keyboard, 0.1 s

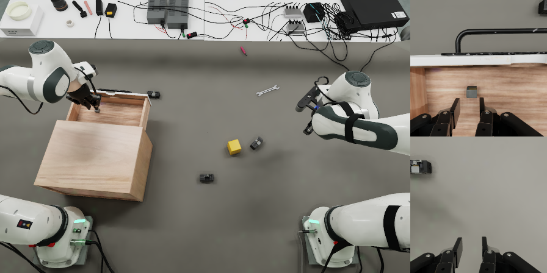R 444 921 423, 0 100 0, 70 0 72, 31. L -466 903 516, 0 100 0, 100 0 -9, 30. Camera 1074, 1 92 39, 100 -1 0

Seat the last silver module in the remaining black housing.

L> f3
